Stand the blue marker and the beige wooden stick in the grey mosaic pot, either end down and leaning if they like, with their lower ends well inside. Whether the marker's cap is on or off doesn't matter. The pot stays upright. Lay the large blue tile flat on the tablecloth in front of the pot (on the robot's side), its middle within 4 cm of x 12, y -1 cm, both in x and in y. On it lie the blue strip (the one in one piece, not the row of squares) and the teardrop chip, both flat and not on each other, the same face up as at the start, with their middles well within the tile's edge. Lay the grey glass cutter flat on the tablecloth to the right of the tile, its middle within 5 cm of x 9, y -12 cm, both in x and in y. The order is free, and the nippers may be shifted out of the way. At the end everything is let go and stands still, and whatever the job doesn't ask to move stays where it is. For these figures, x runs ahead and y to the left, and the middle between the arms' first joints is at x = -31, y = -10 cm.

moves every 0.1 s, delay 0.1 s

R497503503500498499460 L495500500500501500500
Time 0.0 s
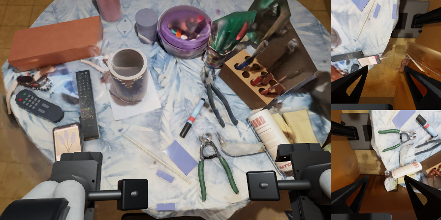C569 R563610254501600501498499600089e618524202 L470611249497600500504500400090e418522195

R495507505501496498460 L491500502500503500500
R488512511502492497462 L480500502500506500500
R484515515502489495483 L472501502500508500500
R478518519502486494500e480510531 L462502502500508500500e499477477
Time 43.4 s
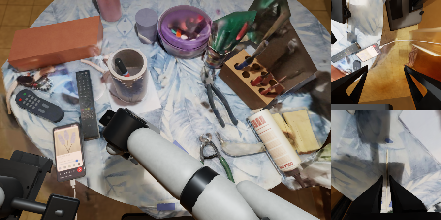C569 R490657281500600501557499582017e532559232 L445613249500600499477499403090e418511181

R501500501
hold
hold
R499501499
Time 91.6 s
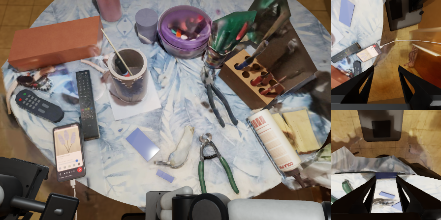C569 R509658243500600501400500499048e579553232 L445613250500600499476499403060e418511181

R499501498500500500491
R500501498499500500495
R500501498499500500495
R500501498500500500495
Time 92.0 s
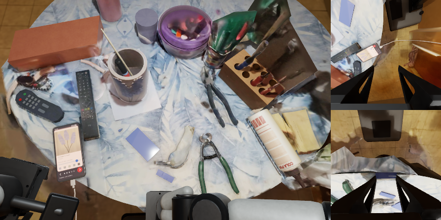C569 R509658243500600501400500499047e579553232 L445613250500600499476499403060e418511181

R499500498500500501506
R499500497
R500501498
hold
R499501498
R499501498
R499501498
R500501498
R500501498
R499501498
R499500498
R499500498
R499497498
R499494498
R499486500
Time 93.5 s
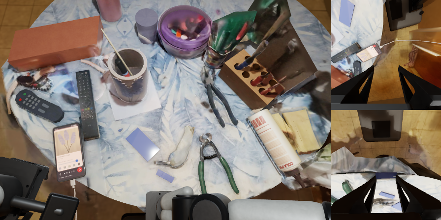C569 R508658242499600501400499499047e580552232 L445613250500600499476499403060e418511181

R501481504
R500479515
R498480523
R493484532
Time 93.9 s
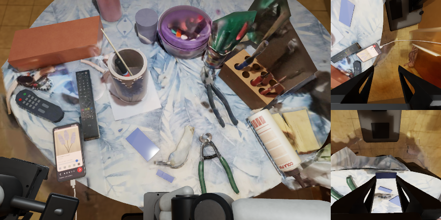C569 R506651245498600500400498499047e580549233 L445613250500600499476499403060e418511181

R493491536
R492494528
R490496527
R489497532
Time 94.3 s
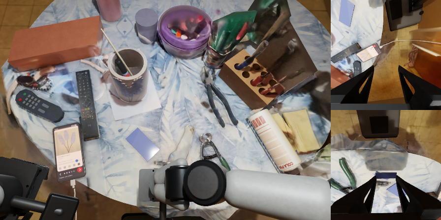C569 R504649257499600501400499498047e575548235 L445613250500600499476499403060e418511181

R489496533
R489498527
R489500526
R489499526
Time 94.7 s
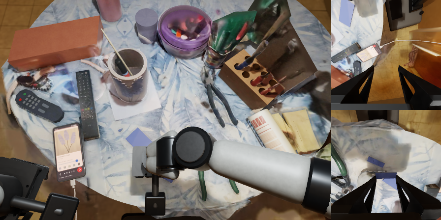C569 R500648271500600501400500500047e567549237 L445613250500600499476499403060e418511181

R491498517
R492500511
R494501512
R494501512
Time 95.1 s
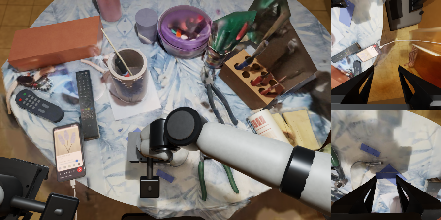C569 R497648278500600501400500499047e560551237 L445613250500600499476499403060e418511181

R493500509
R493500506
R495499506
R497499504
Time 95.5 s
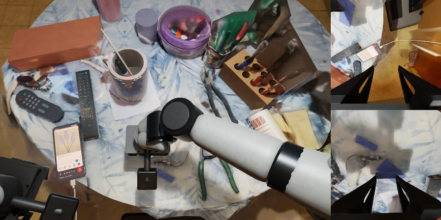C569 R496649280500600501400500499047e557551238 L445613250500600499476499403060e418511181

R497500504
R496501504
R496502505
R496501503
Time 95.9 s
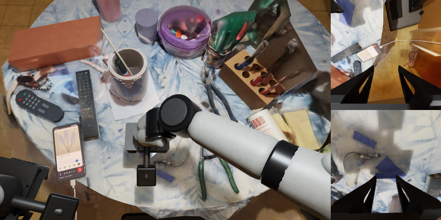C569 R496649282500600501400500499047e555552238 L445613250500600499476499403060e418511181

R497500502
R497499501
R498499501
hold
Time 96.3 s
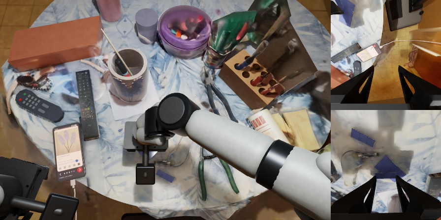C569 R495650282500600501400500499047e554552238 L445613250500600499476499403060e418511181

hold
hold
hold
R499502499
R500505499
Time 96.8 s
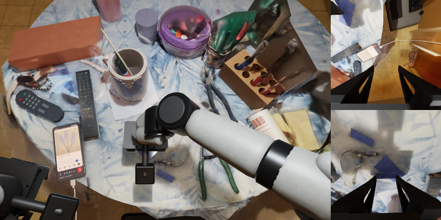C569 R495650282500600501400500499047e553552237 L445613250500600499476499403060e418511181

R500509499
R500510499
R499509498
R498506498
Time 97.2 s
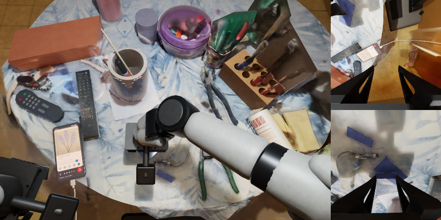C569 R495654282500600501400500499047e551554237 L445613250500600499476499403060e418511181

R498505499
R499505499
R499505499
R499503499
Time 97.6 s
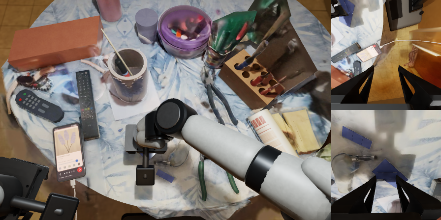C569 R495656282500600501400500499047e550555237 L445613250500600499476499403060e418511181

R499502499
R499502500
R500502500500501500514
R500501500500501500513
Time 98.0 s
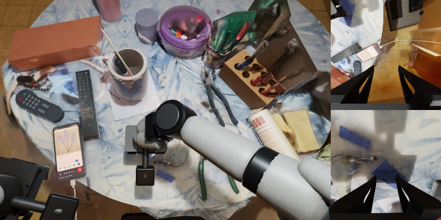C569 R495656282500600501400500499052e549555236 L445613250500600499476499403060e418511181

R500500500500500499508
hold
hold
hold
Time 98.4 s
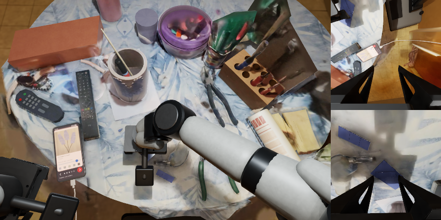C569 R494656282500600501400500499059e549556236 L445613250500600499476499403060e418511181

hold
hold
hold
hold
hold
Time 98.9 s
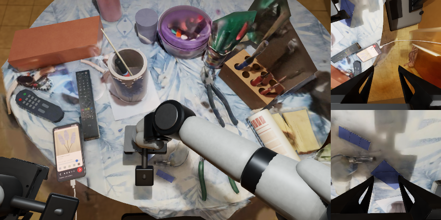C569 R494656282500600501400500499059e550555236 L445613250500600499476499403060e418511181

R500497500
R500493500
R502485500500501500500 L502503504500498500494
R506479501500502500500 L505507508500496500494
R514477502501506499530 L513514516500492500488
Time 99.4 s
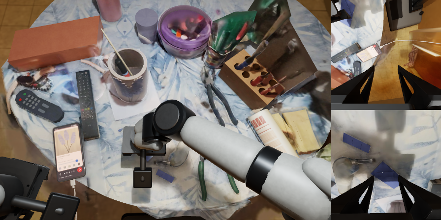C569 R494652280499600499400499501059e554554237 L446613251500600499478499402054e418512184

R521479501501509499530 L516520523500488500488
R518488501501506499517 L514515515500493499488
R520492501501508498500 L514515514500493499488
R520492496500511499500 L513518520499488500488
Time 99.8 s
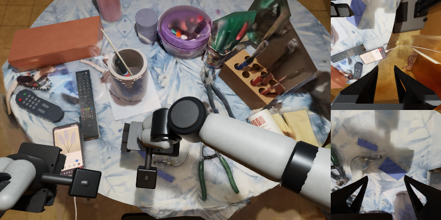C569 R500645279499600500401499514089e565549237 L451620260499600500494500400030e419521195

R521491495500511500500 L518521524500488500493
R526492498501512499500 L523522522500490499500
R526492497500513498500 L520523523499488499500
R524492496500512499500 L518522523499488499500
